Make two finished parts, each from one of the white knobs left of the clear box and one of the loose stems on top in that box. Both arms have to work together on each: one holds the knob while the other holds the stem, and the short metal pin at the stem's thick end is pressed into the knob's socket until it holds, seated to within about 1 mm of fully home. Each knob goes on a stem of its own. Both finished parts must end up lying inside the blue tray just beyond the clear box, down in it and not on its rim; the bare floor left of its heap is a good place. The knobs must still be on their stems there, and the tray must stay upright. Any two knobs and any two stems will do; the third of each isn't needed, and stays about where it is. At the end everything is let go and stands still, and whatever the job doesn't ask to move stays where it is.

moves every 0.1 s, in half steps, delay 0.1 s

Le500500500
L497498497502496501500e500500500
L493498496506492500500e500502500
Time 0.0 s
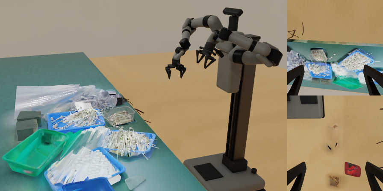C521 R556669780499600499405499469089e589582850 L585623694465594499532511406089e674602659

L487500494513490500500e499502497
L484498492515486499500e497502497
L479496489517482499500e497504497
L474494489521480501500e497504497
L470494488523478501500e497506497
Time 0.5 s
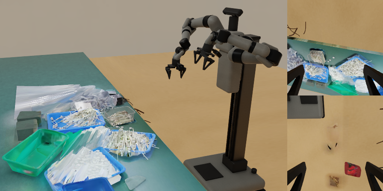C521 R556669780499600499405499469089e589582850 L581624693468594507542521411089e673602658

L467496485525474500500e495506496
L465496484525474500500e495508496
L463496485527472501500e493508496
L458496486530470499500e491508495
L456500485532470498500e489508494
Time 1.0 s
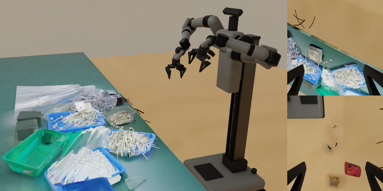C521 R556669780499600499405499469089e589582850 L574625691468592521560537430089e671603657

L454500487532470498500e487508496
L453500488530468499500e487508496
L453504490530468498500e484508497
L451510494531468496500e482508496
L452514499530468493500e478508497
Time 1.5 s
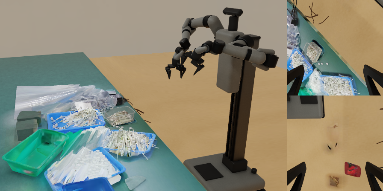C521 R556669780499600499405499469089e589582850 L563629689465586538578549461089e668605656

L454512504528470492500e478506497
L456518506526472492500e475506498
L458524511522472491500e475506500
L462528519520474490500e473504499
L466530525518476489500e472502501
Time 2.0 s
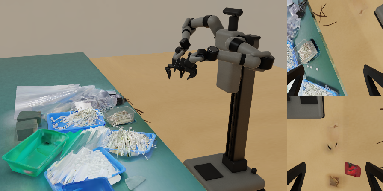C521 R556669780499600499405499469089e589582850 L554638692464579549589545494089e662606655

L471534528515476486500e470500501
L478538533511478485500e470498502
L485538539508480484500e469496504
L491542539504482482500e469496504
L499542540501486484500e469494504
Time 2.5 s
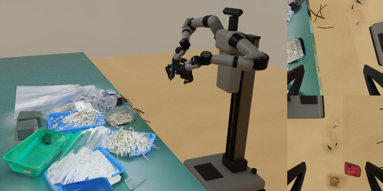C521 R556669780499600499405499469089e589582850 L551651701468580551595528516089e656606656

L506544540497488484500e471492505
L513544538495488484500e473490506
L518542535492490485500e472490508
L521540530488492485500e475488506
L527540526485494487500e475488506
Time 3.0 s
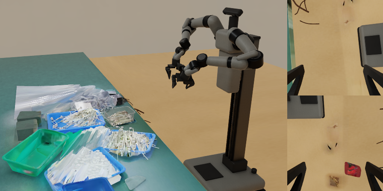C521 R556669780499600499405499469089e589582850 L557665712478586546596512525089e649604657

L530538523485494487500e478488508
L530534517485496489500e480488508
L530530512484498490500e481488506
L530526506484498492500e484488505
L528524503485498493500e485488506
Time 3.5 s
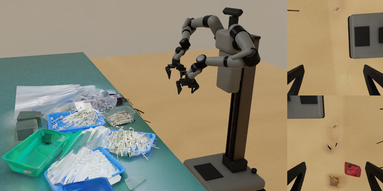C521 R556669780499600499405499469089e589582850 L567676717488593534596502527089e644601659

L523518499487498496500e488490504
L520514498489500496500e490492505
L514510496490500499500e491494503
L509506499492500499500e491496503
L501502498e493498502
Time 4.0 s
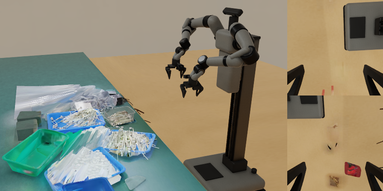C521 R556669780499600499405499469089e589582850 L575681717494597525596499527089e643599660

L494498500e495500503
L494498500
L494500498
L494500498
L496498499
hold
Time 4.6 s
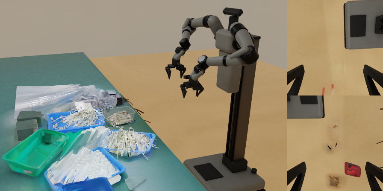C521 R556669780499600499405499469089e589582850 L575681717494597524596500527089e642599660

hold
R501500498500490500460
R501502496500478500460
R503508492501456498460
R497508491502440501460
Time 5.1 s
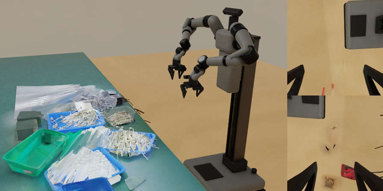C521 R557670779500600498410499457047e590581850 L575681717493597524596500527089e642599660

R499508489504430501476e505472491
R499508489502426501491e500474487
R493504483501424503500
R492504478501422504500
R502510482502422501500
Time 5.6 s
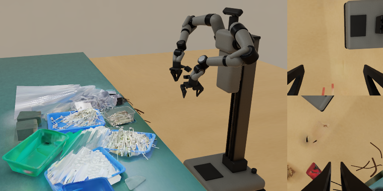C521 R557673776501600499452500412014e590577848 L575681717493597524596500527089e642599660

R500510481502422501500
R498510482501426503500
R500510481500430500500
R501508484500450500500
R499504485499466502500
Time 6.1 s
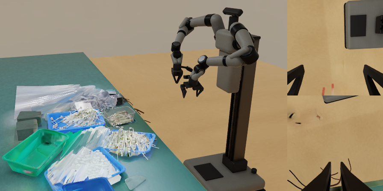C521 R557675772500600501514501401014e585580844 L575681717493597524596500527089e642599660

R503502491498482499500
R497500495498494499500
hold
hold
R501498496
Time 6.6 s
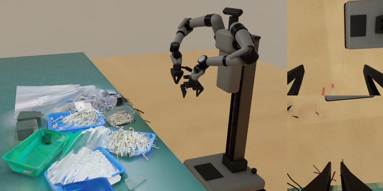C521 R557676771500600501524501403014e583581842 L575681717493597524596500527089e642599660

R501498496
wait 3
B505501500
B510501500
B515502500
B518503500
B519503500
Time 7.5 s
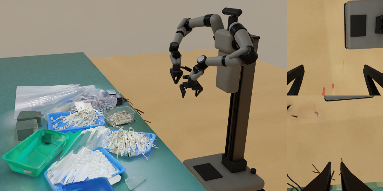C521 R556676770500600501525501403014e581581842 L573681716493597524596500527089e640599659

B519504500
B519503500
B519504500
B520503500
B520504500
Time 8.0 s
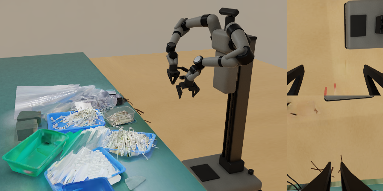C521 R550675768500600501525501403014e575581839 L567681713493597524596500527089e635599657

B520503500
B520504500
B519504500
B519504500
B519503500
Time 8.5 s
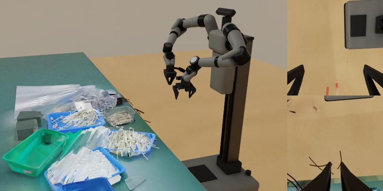C521 R544675765500600501525501403014e570581836 L561681711493597524596500527089e629599654

B520503500
B520503500
B520504500
B520504500
B520504500
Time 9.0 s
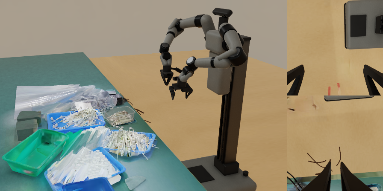C521 R538675762500600501525501403014e564581833 L555681708493597524596500527089e623599651

B519503500
B519503500
B519503500
B520504500
B520504500
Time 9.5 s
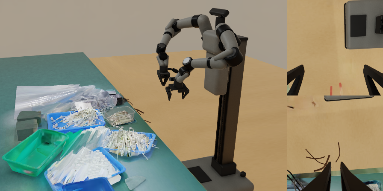C521 R533675759500600501525501403014e558581830 L550681705493597524596500527089e617599648

B520504500
B520504500
B519503500
B519503500
B519503500
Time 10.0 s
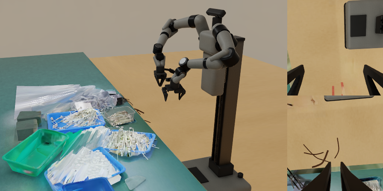C521 R527675756500600501525501403014e552581828 L544681702493597524596500527089e611599645

B519504500
B520504500
B520504500
B520504500
B520503500
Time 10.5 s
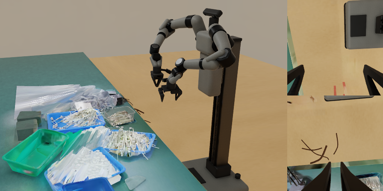C521 R521675753500600501525501403014e547581825 L538681699493597524596500527089e606599642

B520503500
B519503500
B519504500
B519504500
B519504500
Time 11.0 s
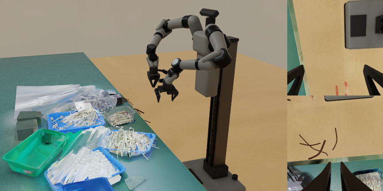C521 R515675751500600501525501403014e541581822 L532681697493597524596500527089e600599640

B520503500
B520503500
B520503500
B520504500
B520504500
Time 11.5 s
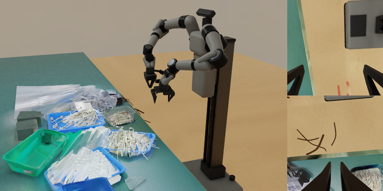C521 R509675748500600501525501403014e535581819 L527681694493597524596500527089e594599637

B520504500
B519504500
B519503500
B519503500
B520503500
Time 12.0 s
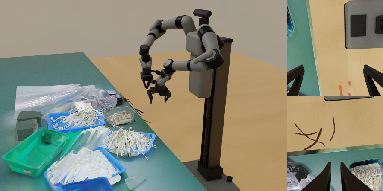C521 R504675745500600501525501403014e529581816 L521681691493597524596500527089e588599634

B520504500
B520504500
B520504500
B519503501
B519503500
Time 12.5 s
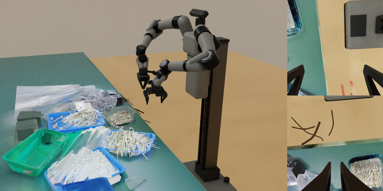C521 R498675742500600501525501403014e523581813 L515681688493597524596500527089e582599631

B519503500
B519504500
B520504500
B520504500
B520504500
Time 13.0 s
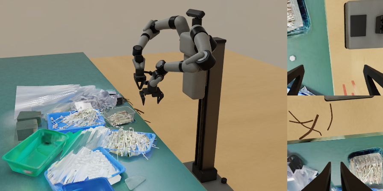C521 R492675739500600501525501403014e518581811 L509681685493597524596500527089e577599628

B520503500
B520503500
B520503500
B519504500
B519504500
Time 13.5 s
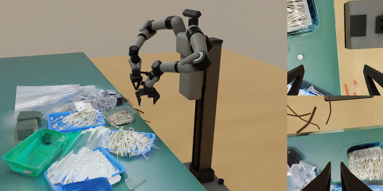C521 R486675737500600501525501403014e512581808 L503681682493597524596500527089e571599626

B519504500
B519503500
B520503500
B520503500
B520504500
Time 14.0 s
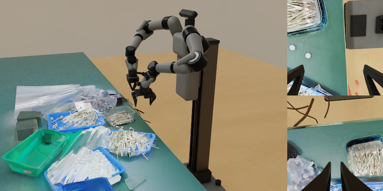C521 R481675734500600501525501403014e506581805 L498681680493597524596500527089e565599623

B520504500
B520504500
B519504500
B519503500
B519503500
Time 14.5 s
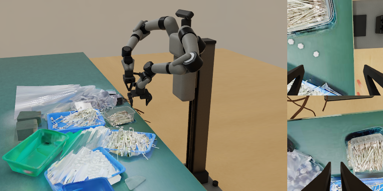C521 R475675731500600501525501403014e500581802 L492681677493597524596500527089e559599620

B520503500
B520504500
B520504500
B520504500
B519503500
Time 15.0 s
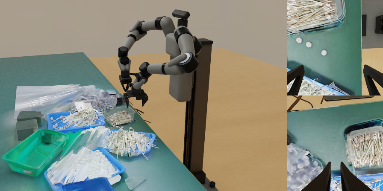C521 R469675728500600501525501403014e494581799 L486681674493597524596500527089e554599617

B519503500
B519503500
B520504500
B520504500
B520504500
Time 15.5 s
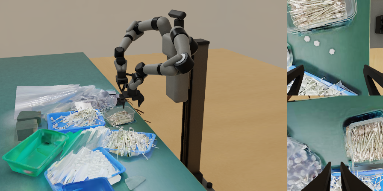C521 R463675725500600501525501403014e489581797 L480681671493597524596500527089e548599614

B520504500
B520503500
B519503500
B519503500
B514503500
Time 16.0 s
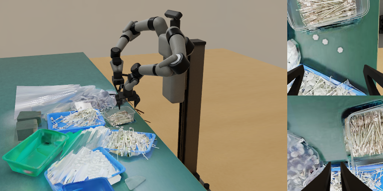C521 R457675723500600501525501403014e483581794 L474681668493597524596500527089e542599612

B510502500
B505502500
hold
hold
hold
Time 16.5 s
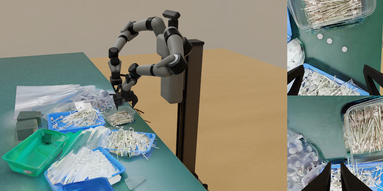C521 R455675721500600501525501403014e480581793 L472681667493597524596500527089e539599610

L509514499496506499460
L516528497492512497460
L532560498487524496460
L543580498483532494472
L539586505485526495488
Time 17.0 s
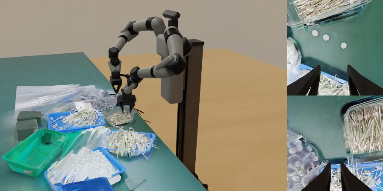C521 R455675721500600501525501403014e480581793 L475689665496599516599502516035e538600611

L525582508489518496500
L508574515496510499500
L504570520
L502552520
L501534515
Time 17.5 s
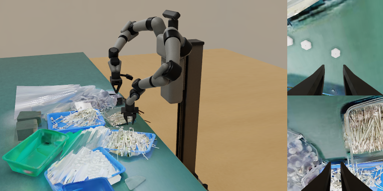C521 R455675721500600501525501403014e480581793 L479707666500600509600500506027e534608614

L499516510
L499506504
hold
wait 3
L501504504
L501508504
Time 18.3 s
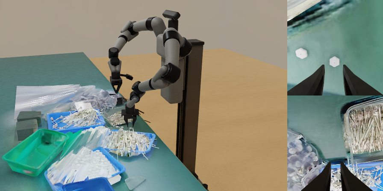C521 R455675721500600501525501403014e480581793 L480710668500599510600500505027e533612616

L501516504
L501520504
L503518505
L501512504
L499506502500502500472
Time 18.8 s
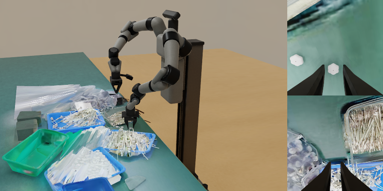C521 R455675721500600501525501403014e480581793 L480714669500599510600500505027e532614616

L499502502500502500472
L498500499500500500485
L499498497500500500487
L501500498500500500487
L501500498500500500487
L501486496
L502472494
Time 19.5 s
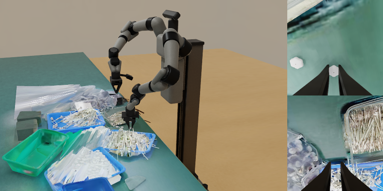C521 R455675721500600501525501403014e480581792 L480714669500599511600500504013e532614616

R501502496 L504446489500502500490
R504504493 L503426480497502501490
R520516477500508500500 L504424476496516507490
R534528463500514500500 L499430478496530513490
R558544446501516498500 L494442479495546521490
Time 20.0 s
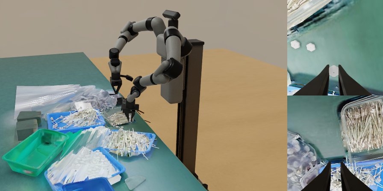C521 R456677718499600500521500402014e479583791 L479700668495599511600505495013e536603613

R567550434501518498500 L488448479493554527490
R568554430501518498500 L488452479492556529490
R565554433501518498500 L485450482494556532490
R549558453501514498500 L483448482494556532490
R538562468501508498500 L487452483494558530490
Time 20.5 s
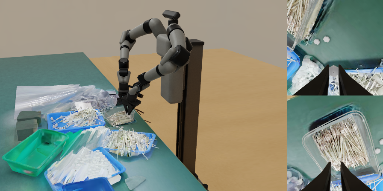C521 R470689703499600500505500400014e474596784 L476688665476596513581527449013e543588611

R516554489 L485452482494558530490
R508544496 L484454478492556531490
R502522501 L487454481492554529490
R501510498 L491458484495552528490
L490468486496536520490
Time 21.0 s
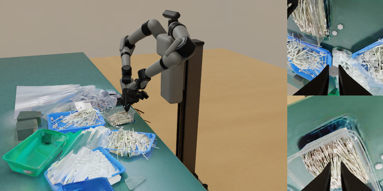C521 R473699700500600501502501400014e472605780 L473676662461588526535540416013e549578612

L491478489496524513490
L497488497498512506490
L499494496
L499498496
hold
